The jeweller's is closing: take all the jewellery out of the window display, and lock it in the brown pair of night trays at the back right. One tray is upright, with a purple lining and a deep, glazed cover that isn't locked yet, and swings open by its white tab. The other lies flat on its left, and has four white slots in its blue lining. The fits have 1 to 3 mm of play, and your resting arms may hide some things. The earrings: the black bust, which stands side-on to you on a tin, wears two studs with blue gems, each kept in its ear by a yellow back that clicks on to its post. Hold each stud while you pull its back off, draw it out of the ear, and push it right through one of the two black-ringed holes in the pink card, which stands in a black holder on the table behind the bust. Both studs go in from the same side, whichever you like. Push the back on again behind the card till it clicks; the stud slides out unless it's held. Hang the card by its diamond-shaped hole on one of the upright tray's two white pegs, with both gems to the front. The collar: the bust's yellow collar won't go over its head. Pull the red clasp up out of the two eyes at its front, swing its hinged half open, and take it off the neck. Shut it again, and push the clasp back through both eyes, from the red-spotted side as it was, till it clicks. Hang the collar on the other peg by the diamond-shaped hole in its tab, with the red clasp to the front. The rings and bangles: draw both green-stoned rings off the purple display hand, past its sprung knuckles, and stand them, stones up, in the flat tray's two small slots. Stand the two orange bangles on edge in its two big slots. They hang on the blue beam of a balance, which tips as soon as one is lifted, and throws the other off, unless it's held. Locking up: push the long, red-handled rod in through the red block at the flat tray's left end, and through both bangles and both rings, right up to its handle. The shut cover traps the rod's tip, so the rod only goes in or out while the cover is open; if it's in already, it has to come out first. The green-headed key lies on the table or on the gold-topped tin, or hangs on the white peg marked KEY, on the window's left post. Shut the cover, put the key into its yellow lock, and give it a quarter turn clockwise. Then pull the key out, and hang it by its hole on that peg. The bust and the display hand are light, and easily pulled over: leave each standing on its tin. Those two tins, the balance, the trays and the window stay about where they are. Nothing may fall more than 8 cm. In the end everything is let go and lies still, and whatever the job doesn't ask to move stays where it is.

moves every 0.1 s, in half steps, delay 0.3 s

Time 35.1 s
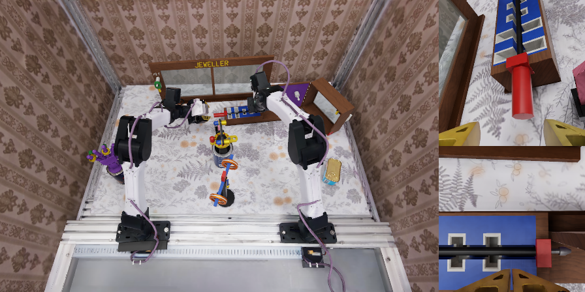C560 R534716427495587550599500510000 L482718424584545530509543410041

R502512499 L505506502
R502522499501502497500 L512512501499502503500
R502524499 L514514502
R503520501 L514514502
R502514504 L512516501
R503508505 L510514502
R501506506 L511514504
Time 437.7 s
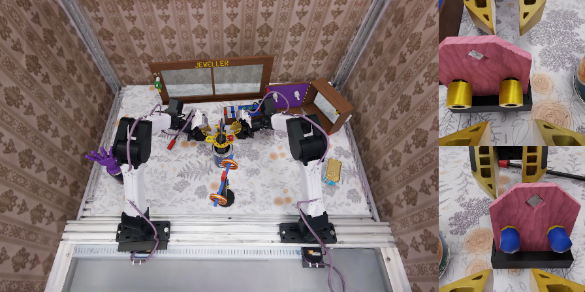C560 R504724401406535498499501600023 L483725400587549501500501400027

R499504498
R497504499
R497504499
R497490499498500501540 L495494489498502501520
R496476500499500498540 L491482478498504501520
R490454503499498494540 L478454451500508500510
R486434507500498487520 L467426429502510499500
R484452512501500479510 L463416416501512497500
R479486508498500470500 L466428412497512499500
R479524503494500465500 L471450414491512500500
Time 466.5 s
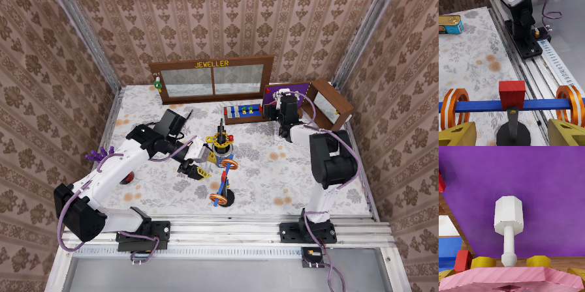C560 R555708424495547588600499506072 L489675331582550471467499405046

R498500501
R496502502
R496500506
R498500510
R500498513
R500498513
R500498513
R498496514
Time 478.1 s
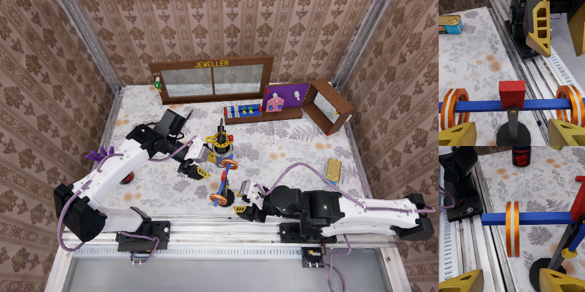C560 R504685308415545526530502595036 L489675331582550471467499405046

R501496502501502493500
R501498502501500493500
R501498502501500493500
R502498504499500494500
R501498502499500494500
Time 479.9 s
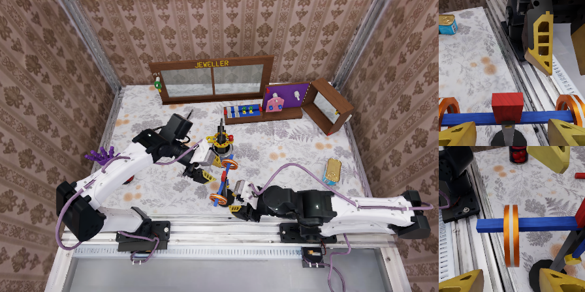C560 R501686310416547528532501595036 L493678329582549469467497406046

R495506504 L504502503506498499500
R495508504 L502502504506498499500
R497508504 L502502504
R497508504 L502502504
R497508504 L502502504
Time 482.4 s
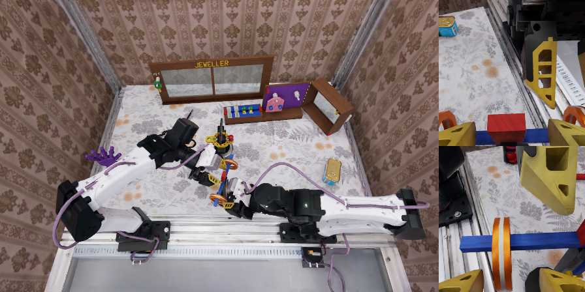C560 R496689313418548530535500594036 L497680328582550471467500406046

R496504495 L507504505
R498502496 L505504506
R498504496 L504504505
R498506496 L503504505
R498506496 L502504504
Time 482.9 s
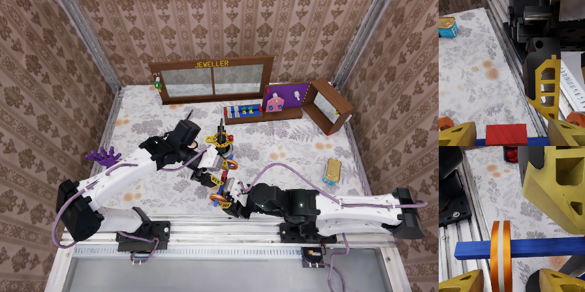C560 R495690313418549530534500594036 L499681327582550471467500406046

R499506494 L503504505
R500506496 L502504504
R500506496 L502504504
R500506496 L502506504
R500506496 L502504504
R500506496 L502504504
R500506496 L503504505
R501506497 L504504505
L504504503
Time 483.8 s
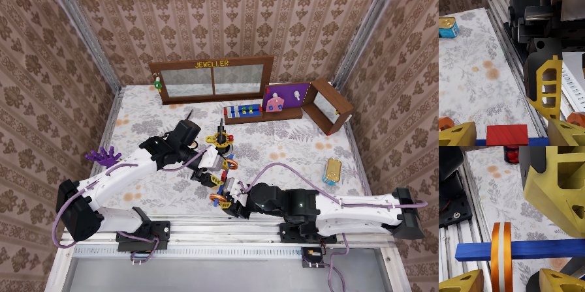C560 R495690313418548530534500594036 L499681327582550472467500406046

L503504505
L503504505
L503504505
L503504505
L503504505
L502504504
L503504505
L502504504
L502504504
L502504504
L502504504
L502504504
L502504504
L502504504
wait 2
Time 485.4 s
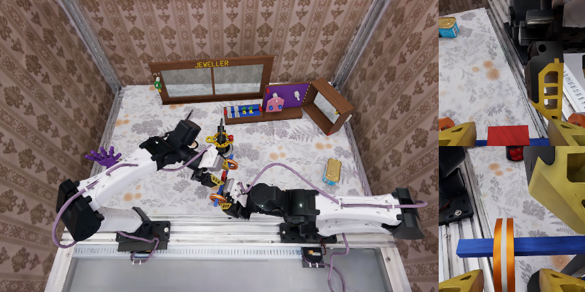C560 R495691313418549529533500594036 L499681327582550472467500406046

R500498500500500500464 L500498500499500498460
R500498500500500500464 L500498500499500498460
R500498500500500500486 L500498500499500498476
R500500500500500500488 L500498500499500498480
R500498500500502500488 L500498500499500498480
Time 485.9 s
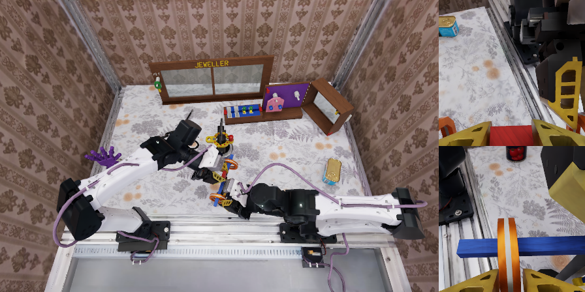C560 R495691313418549529533500594013 L499681328582550472467500406023

R500498500500500500488 L500498500499500498480
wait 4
R497494495
R497490490
R492484479
R489476470
R484476459
R484474459497508499490
R488474461498510501490
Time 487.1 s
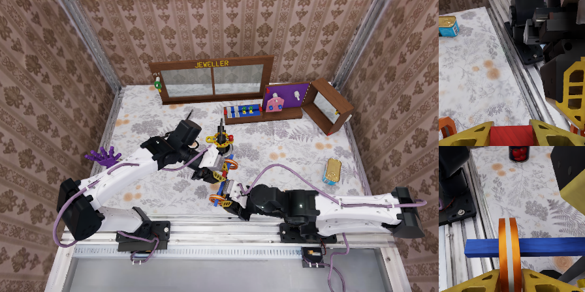C560 R494691310417549526530500595012 L499681328582550472468499405022

R493470468498514501490
R525436488498520501490
R553406503498522501490
R578382518497524499490
R596380522499524498490
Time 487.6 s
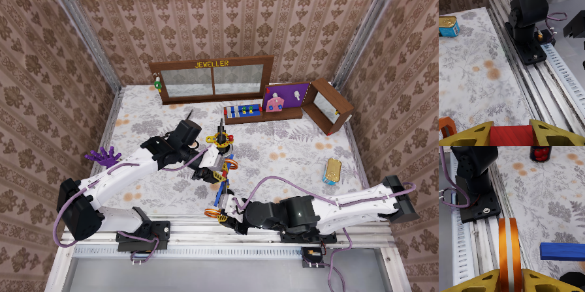C560 R491688299417550523527500596012 L499681328582550472468500405022

R601396524500524491490
R602414526501524484490
R596436542500528482490
R590452556500530482490
R576480578500532482490
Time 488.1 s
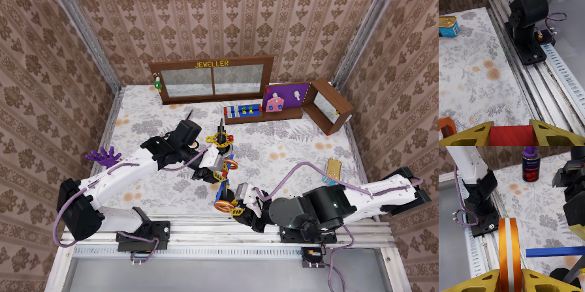C560 R502663298416546527533505594012 L499681328582549472468499405022

R566496593500534482490
R549514594499530485490
R532520578497518488490
R517524561496508491490
R501530557496504493490
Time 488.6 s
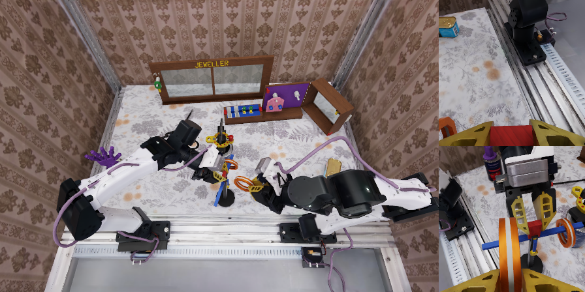C560 R515653312426551543553505585012 L499681328582549472467500405022

R490532556496502495490
R485528565497506499490
R481528570497506499490
R480528572497508499490
R482526576497508499490
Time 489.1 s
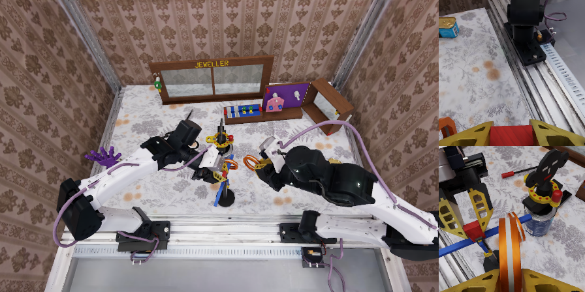C560 R521659329438557553567504574012 L499681328582549471467500406022

R482524578498510501490
R485524579500512500490
R486524580500514500490
R487526582500514500490
R490522585501516502490
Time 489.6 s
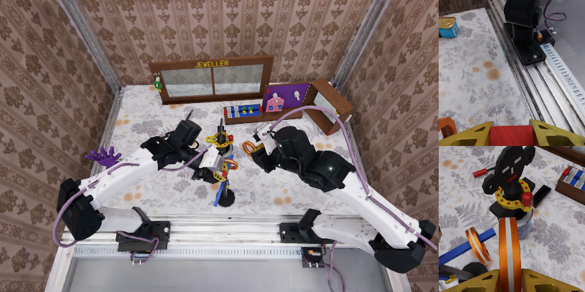C560 R520667345447562558576503565012 L499681328582549471467500406022

R489524586501516502490
R489528586500518500490
R487530587500518500490
R490526588501520502490
R490520589502522504490
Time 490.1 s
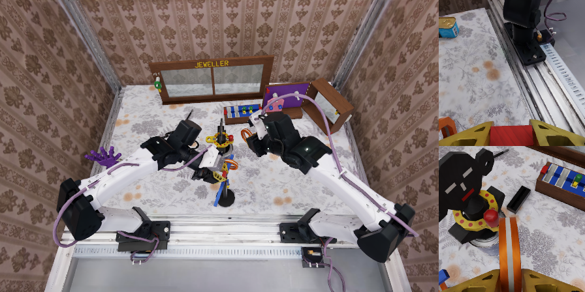C560 R519675362457566562583503555012 L499681328582549471467500406022

R490514592504524503490
R489508597505526502490
R490506598508526503490
R493510599508528503490
R495514598505528502490
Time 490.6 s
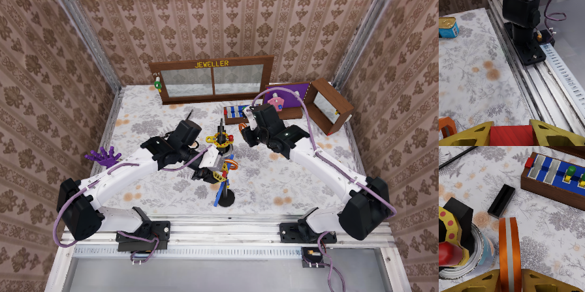C560 R518686377465571561588503547012 L499681328582549471467500406022

R493514599505528502490
R493516599506528499490
R496518596506530499490
R496520596504530500490
R498524597504530498490
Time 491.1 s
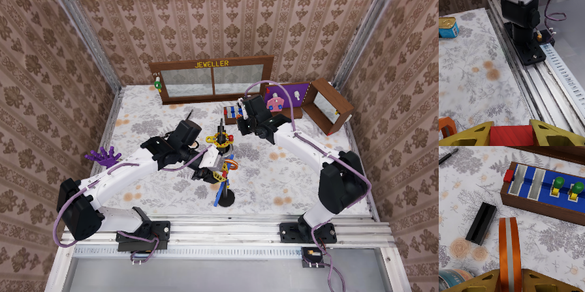C560 R515694393474573563593502536012 L499681328582549471467500406022

R498524597504530498490
R501526589504528498490
R502524577503526496490
R505520564503524496490
R505514555501522497490
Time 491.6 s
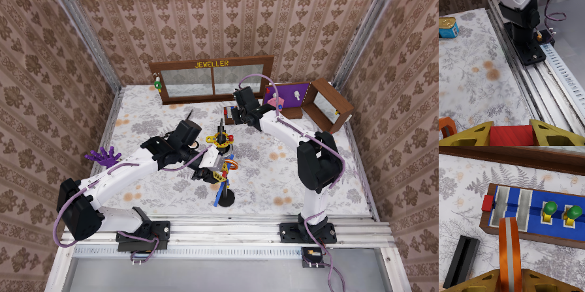C560 R513702410483574565597501524012 L499681328582549471467500406022

R508514543500520496490
R511514530498518496490
R513520522496516493490
R513522518495516494490
R514522520495514494490
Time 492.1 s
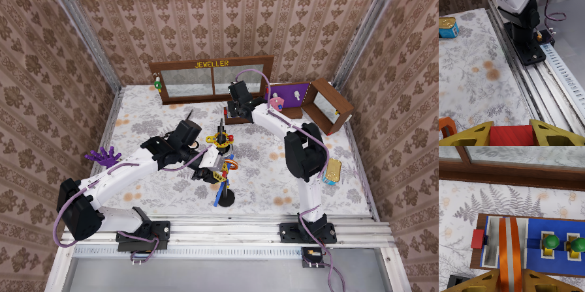C560 R511705421488572568599501516012 L499681328582549471467500406022

R513520518495514494490
R513520518495514494490
R512520516496514493490
R512518512496512493490
R514518506495512494490
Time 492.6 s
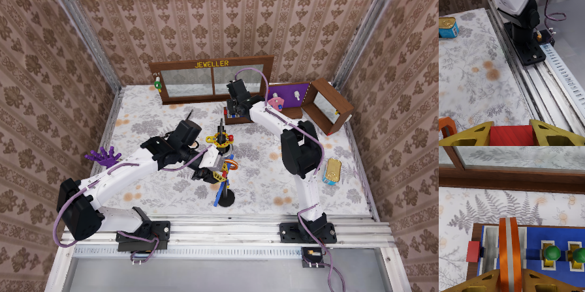C560 R511707425490573568599501513012 L499681328582549471467500406022

R513514505495510494490
R513512505496510493490
R514512502496510493490
R514514502496510493490
R513514503496510493490
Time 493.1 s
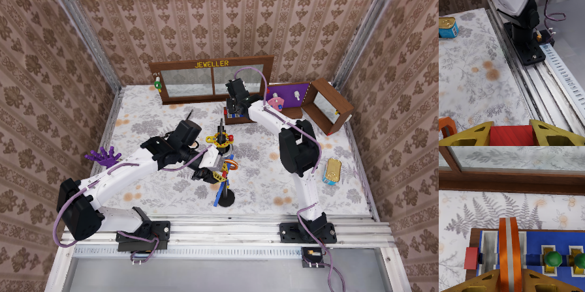C560 R511707426492573568599501511012 L499681328582549471467500406022

R513514503496510493490
R513514503496510495490
R512514501496508495490
R512514501495508494490
R512514501495508494490
R512514501495508494490
R511512504497508495490
R511512504497508495490
R510512502497508495490
R510510502497508495490
